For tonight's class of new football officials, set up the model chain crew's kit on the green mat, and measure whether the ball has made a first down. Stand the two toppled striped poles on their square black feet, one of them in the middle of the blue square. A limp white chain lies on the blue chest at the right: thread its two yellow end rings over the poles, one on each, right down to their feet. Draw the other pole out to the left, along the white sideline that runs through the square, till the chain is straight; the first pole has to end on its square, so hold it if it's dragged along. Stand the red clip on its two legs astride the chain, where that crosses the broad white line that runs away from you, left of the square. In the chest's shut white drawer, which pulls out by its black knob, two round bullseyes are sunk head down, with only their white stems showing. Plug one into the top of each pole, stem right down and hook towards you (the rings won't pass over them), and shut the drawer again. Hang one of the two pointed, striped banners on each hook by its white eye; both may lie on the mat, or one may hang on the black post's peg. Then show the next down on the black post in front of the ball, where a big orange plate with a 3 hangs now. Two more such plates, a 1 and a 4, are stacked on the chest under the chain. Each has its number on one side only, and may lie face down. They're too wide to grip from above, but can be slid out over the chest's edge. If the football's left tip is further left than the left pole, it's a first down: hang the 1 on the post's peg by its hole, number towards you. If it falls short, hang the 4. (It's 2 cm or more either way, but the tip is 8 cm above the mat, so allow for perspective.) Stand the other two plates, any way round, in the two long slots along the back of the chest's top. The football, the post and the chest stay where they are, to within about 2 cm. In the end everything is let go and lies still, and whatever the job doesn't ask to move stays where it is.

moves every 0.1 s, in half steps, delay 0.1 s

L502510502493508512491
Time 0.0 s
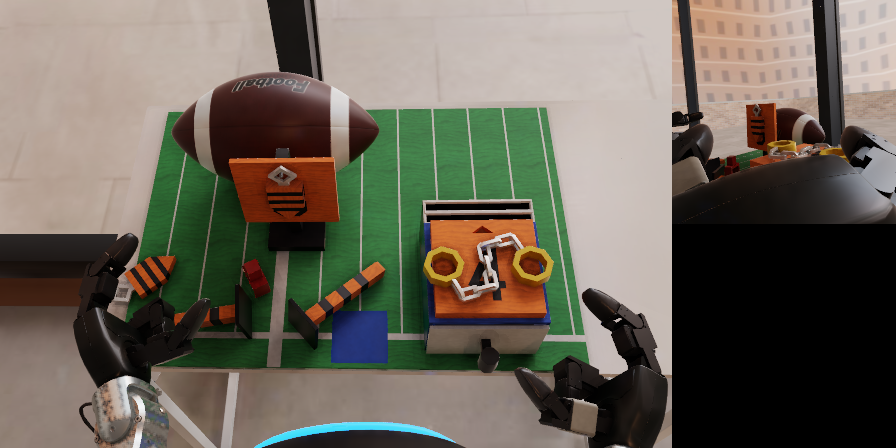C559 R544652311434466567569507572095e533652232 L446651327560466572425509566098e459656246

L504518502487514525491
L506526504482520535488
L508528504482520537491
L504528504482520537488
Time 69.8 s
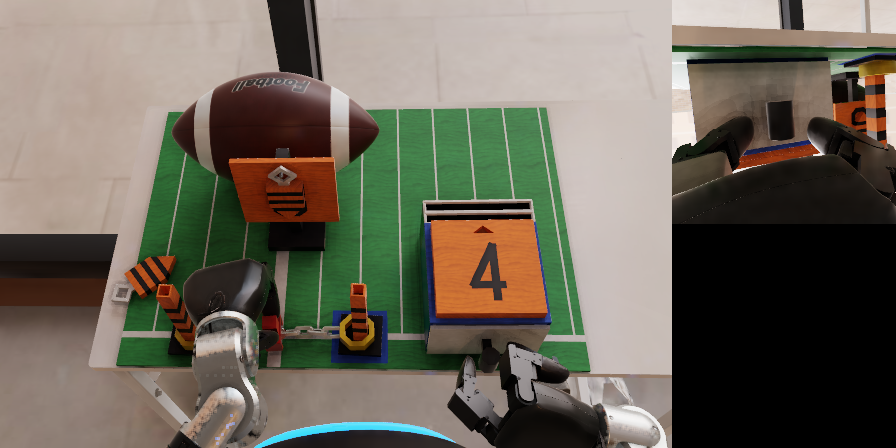C559 R529675311468531590405492469041e567639261 L468680324522598497501502600015e450652261

hold
R500500500500500500460 L502502500500502500531
R500498500500500500460 L502502500500500500531
R500498500500500500469 L502500500500500500526
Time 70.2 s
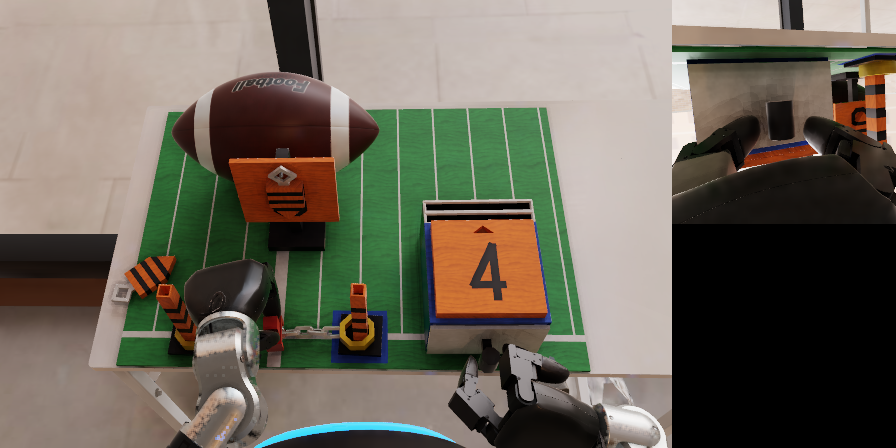C559 R529675311468531590405492469026e567639261 L468680324522597497502502600019e450652261

R498500500500500502485 L500500500500500500518
R498500500500500502485 L498500500500500500512
R498500500500500500485 L500500500500500500509
L500500500500500500508
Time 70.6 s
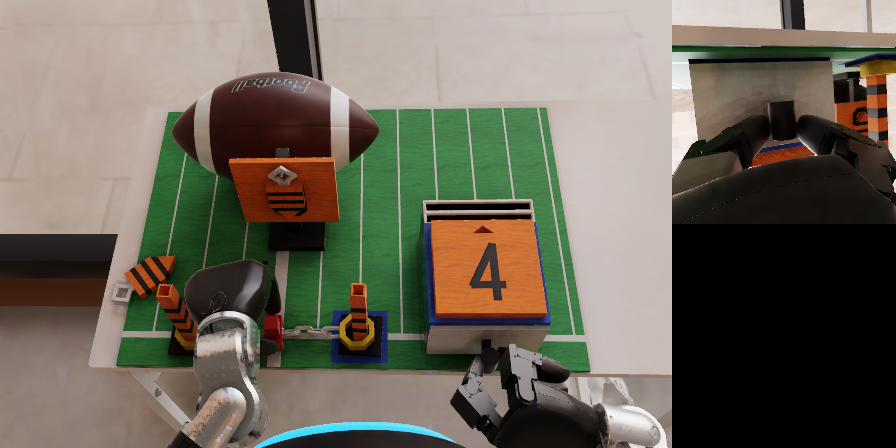C559 R529675311468530590405492469019e567639261 L468680324522597497501502600034e450652261

L500500500500500500507
L500500500500500500506
L500500500500500500506
R499500472 L498470500500500498505
R498500446 L494440500500502496505
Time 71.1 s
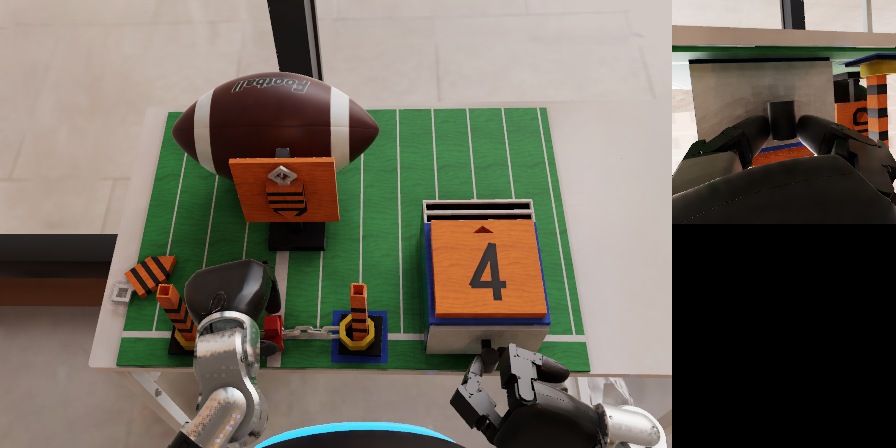C559 R529675311469531590405491470019e567638260 L469680324522597497502503600035e449652262

R500498452 L494442502502502498505
R500498450 L500438500502504490505
R501498440 L504430496499506480505
R500498452e511488488 L502442500501504482505
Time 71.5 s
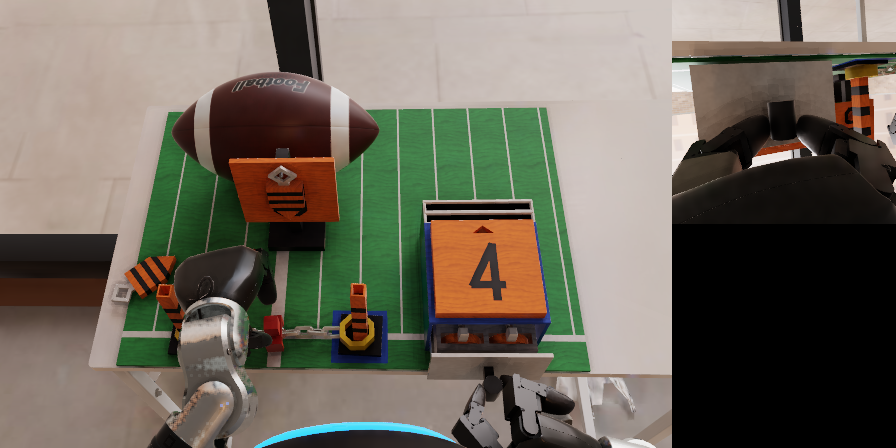C559 R529675302469531590405491470019e569637256 L468671323526596496504503600036e447651263

R500498458e508488496 L502440494499506474505
R500500452 L498434490496508466505
R500500450 L487422485496510456505
R500500460 L477424483496510454505
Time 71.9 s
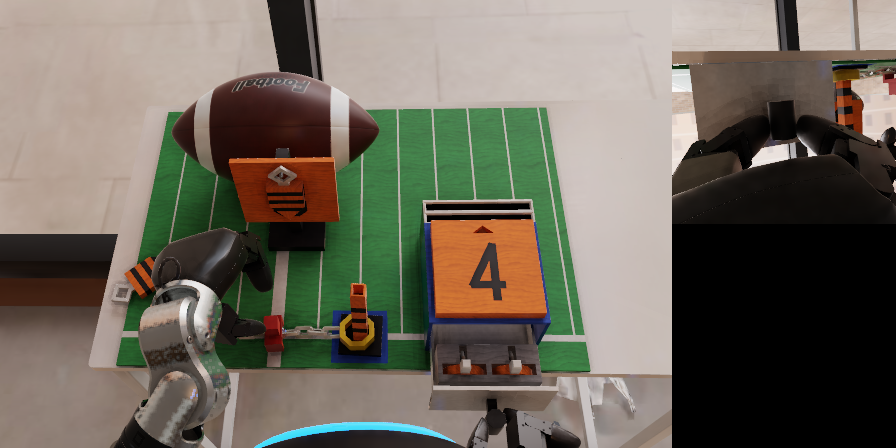C559 R529675294469531590405491470019e571635253 L468660322541591493508504600036e444649265

R499500474 L469434481496508454505
R501500482 L467446480494508458505
R501500488e504496510 L471460483495506468505
R500500490e503496514 L475468485495504474505
